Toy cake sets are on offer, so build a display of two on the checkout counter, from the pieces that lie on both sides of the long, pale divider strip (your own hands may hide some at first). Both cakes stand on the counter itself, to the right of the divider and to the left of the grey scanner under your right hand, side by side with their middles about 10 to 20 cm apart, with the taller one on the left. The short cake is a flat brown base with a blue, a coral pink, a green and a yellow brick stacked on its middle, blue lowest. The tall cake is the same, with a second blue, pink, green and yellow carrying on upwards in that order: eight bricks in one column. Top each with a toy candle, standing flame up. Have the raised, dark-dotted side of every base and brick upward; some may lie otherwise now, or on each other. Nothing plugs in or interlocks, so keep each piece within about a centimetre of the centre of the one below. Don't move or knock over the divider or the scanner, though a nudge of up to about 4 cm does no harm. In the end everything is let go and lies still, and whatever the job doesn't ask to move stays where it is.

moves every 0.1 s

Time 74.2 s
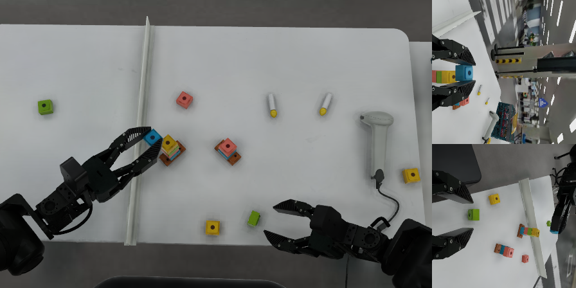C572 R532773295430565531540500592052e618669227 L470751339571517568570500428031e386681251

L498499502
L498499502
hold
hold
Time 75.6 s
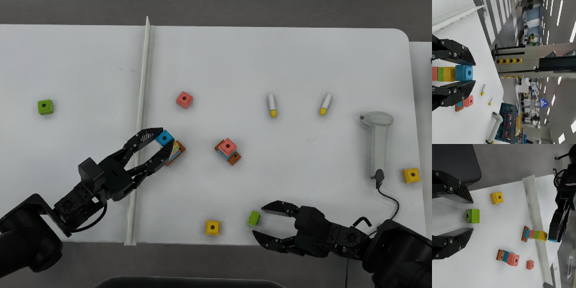C572 R527784296430564530539500592052e611679229 L475760342571517569570500428031e395689253

R495507504 L503508500
R496505503 L502507499
R497502502500500500467 L502504499
R498500501500499500467 L502502499
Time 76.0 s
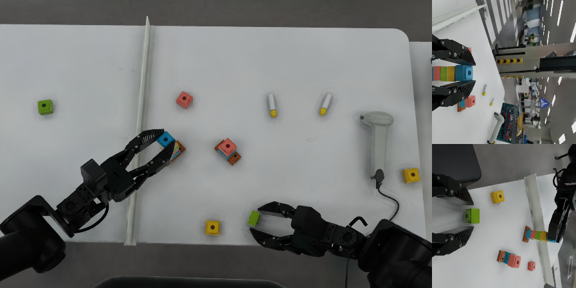C572 R526786297430564530539500592037e609681229 L476762342570517569570500428031e397691253

R499500502500499500475
R499500502500500500489
R499500502500500500489
R499500501500500500489
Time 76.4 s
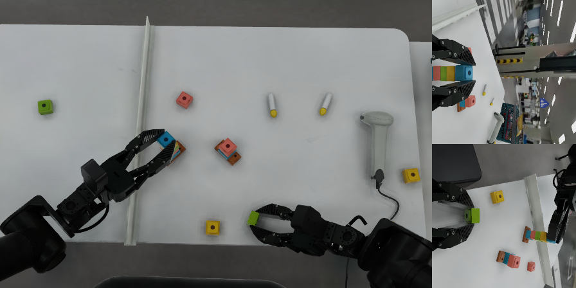C572 R525786297429564530539500592031e609681230 L476762342571517569570500428031e397691253

L501500499499501500521
L500500500499501500521
L499500501500500500517
L500500500500500500508
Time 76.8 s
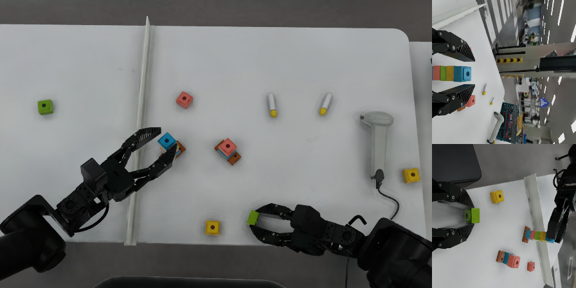C572 R525786297429564530539500592031e609681230 L476762342571517568569500428050e397691253

hold
hold
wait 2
R500495501
R501490501
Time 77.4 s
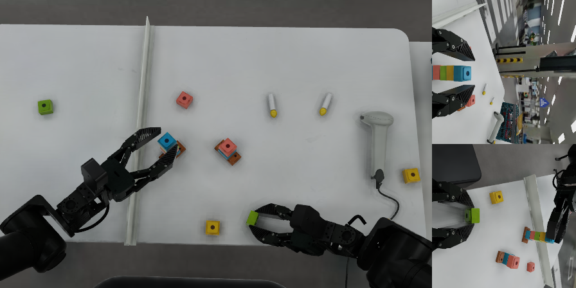C572 R525785297429564529539500592031e609680230 L476762342571517568569500428051e397690253

R499482507502499499490 L497497497
R497478514504499497490 L494494494
R491476522510496494490 L488489489499499501500
R488479525514493491490 L486485485497499502500
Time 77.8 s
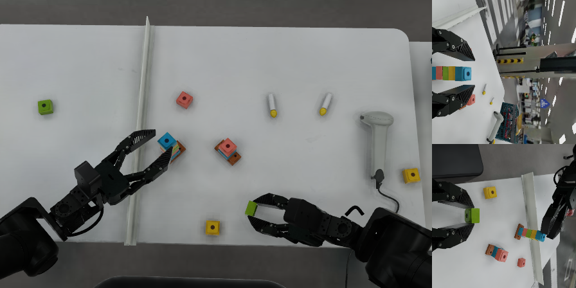C572 R523777303433567533534489593031e612677232 L473759339570519569570499429051e391686252

R485481526514492490490 L490480495494498505500
R484483527514492489490 L497477507491498506500
R481484528514491489490 L507478523492498506500
R480486528513491489490 L510487532492497506500
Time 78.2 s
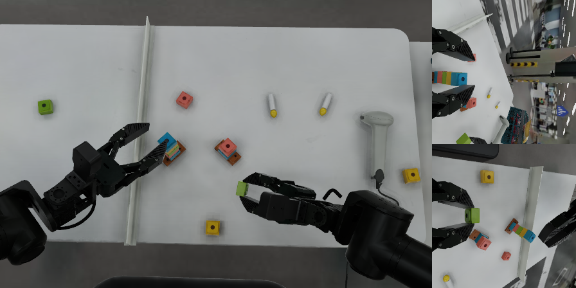C572 R518772314442572538518466592031e609678238 L471754343564536568573498432051e383675254

R481488527512491489490 L512492535492497506500
R480488527512491489490e484511516 L511492536492497507500e508496519
R481489527511491489490e482511518 L512493537492497507500e511498521
R480490527511491489490 L511492539493496506500
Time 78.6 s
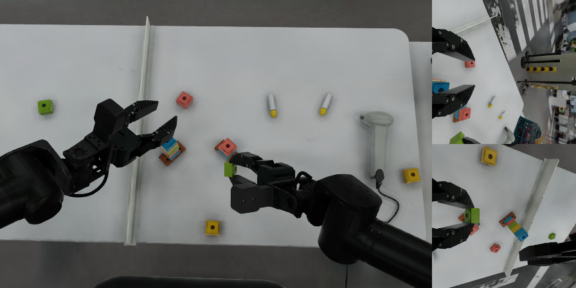C572 R512768325450575543499449586031e603682245 L476754356556552564576497436051e387673262

R483491526510492489490 L510499536493496506500
R485493522508493490490 L507507534492496507500
R492496513516478484490 L506517528492496507500
R497499504521466480490 L504521522493496507500
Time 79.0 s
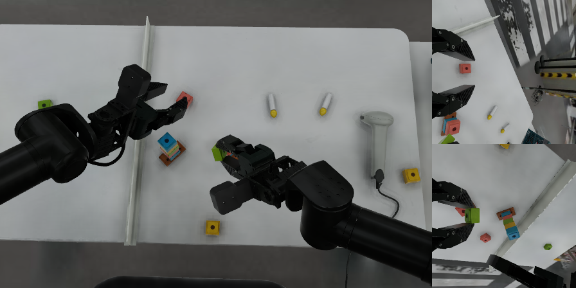C572 R506765333454576547467437570031e599681254 L480759367547564560580498440051e396673273

R504504498513477485490 L501517512495497505500
R505502500516474484490 L500513508496498503500
R501501499522464479490 L499517506495497504500
R505503501514477485490 L501511504497498503500
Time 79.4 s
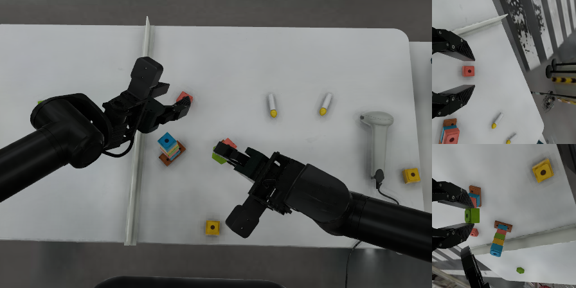C572 R506766332454576546428438531031e601675260 L480766370541571557582498443051e403675277

R504501501514477485490 L501509504498499502500
R503500500519469481490 L498511504497498502500
R504501501514476485490 L500509502498499502500
R503500502513478487490 L500507502498499502500
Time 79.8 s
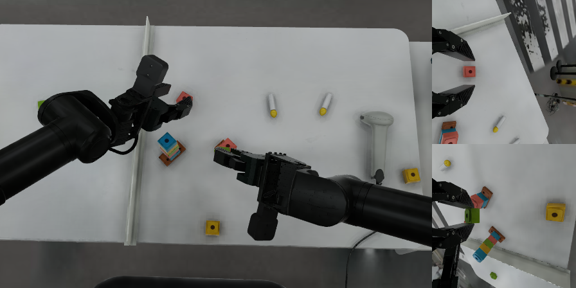C572 R507766333455576546412455489031e601670265 L480769371538574556583499444051e407675279

R500500501515475486490e498493507 L500508502
R500500500515474485490e498493508 L500507502498499501500
R500500500509484491490 L499506501
R500499501513479488490 L500505501499499501500
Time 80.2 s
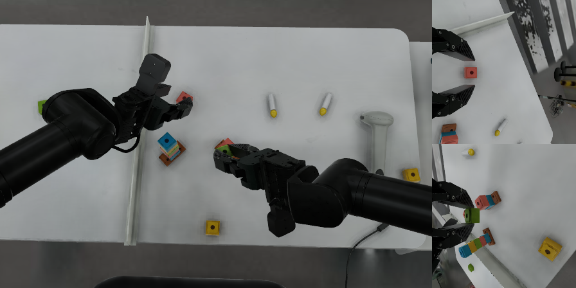C572 R507766333455576546415478453031e600667268 L480771372536575555584499445051e409676280

R501501499520467480490 L501507501499499502500
R500500499515475485490 L501506501
R499498500505491495490 L500503501
hold
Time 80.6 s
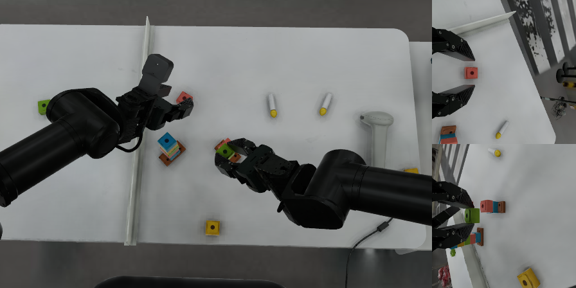C572 R508766333455576547428500430031e599663272 L480773372535576554584500446051e411676281

hold
R499501498
R499501498
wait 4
R501502504 L501504501
R502503508 L502508503
R504506514 L503516505
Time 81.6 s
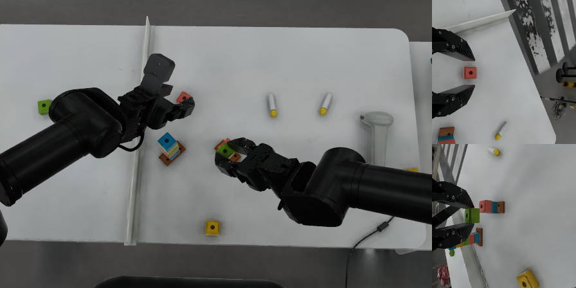C572 R508767334455577545429500430031e598664272 L481775373535576554584500446051e414677281

R504507516 L503521506499499500500
R504507515 L503522505
R503508511 L502519506
R502509508 L501516504
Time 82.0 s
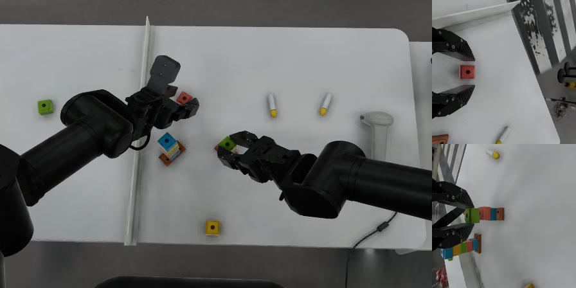C572 R509770339455577546429500430031e596665273 L483782376535576554584499446051e422680282

R501508505 L500514503
R501507503 L500510502
R501505501 L500507502
R501503501 L499504501500499500467
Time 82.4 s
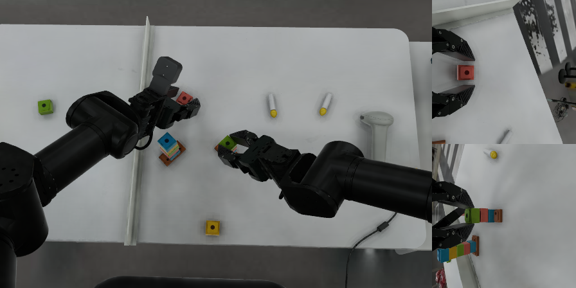C572 R509773340455577546429500430031e594666274 L484786377535577554584499447048e427681282

L499502499500499500467
L499501499500500500475
L499501500500500500488
L499501500500500500488
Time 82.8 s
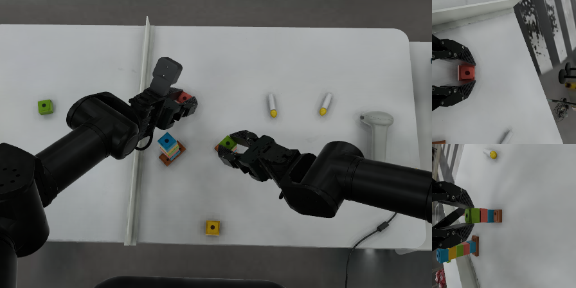C572 R509773340455577546429500430031e594666274 L484786377535577554585500447031e427682282

L499500500500500500488
R500500500500501500522
R500500500500501500522
R499500500500500500518
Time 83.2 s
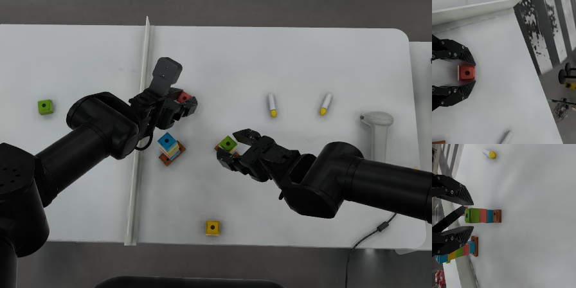C572 R509773340455577546428500430047e594666274 L484786377535577554585500447031e427682282

R499500500500500500508
hold
hold
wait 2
L500498499
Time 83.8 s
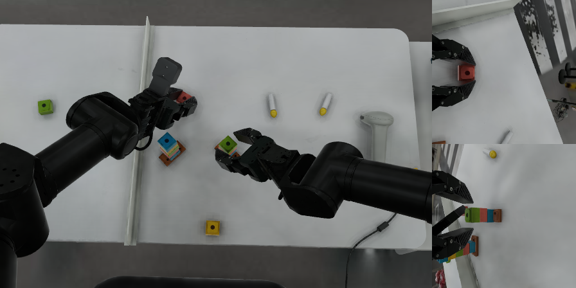C572 R509773340455577546428500430052e594666274 L483786377535577554585500447031e427682282

L500495499
R502494498 L499491498
R504489497 L499486498
R508480495497503501500 L500483495
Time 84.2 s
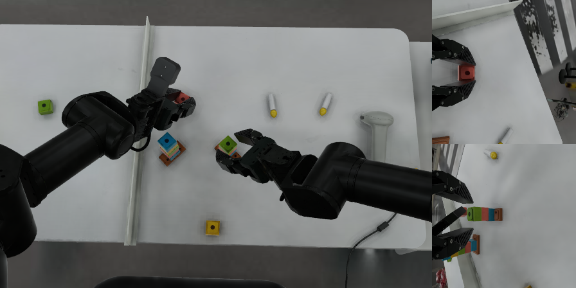C572 R510770338455577545428499431052e596665273 L483783375534577554585500447031e422680282

R511474494495506502500 L501480493500501500490
R519478496493510503500 L502479490500503500490
R528487497490513503500 L501477490501504500490
R534496498489514503500 L501479487500504500490
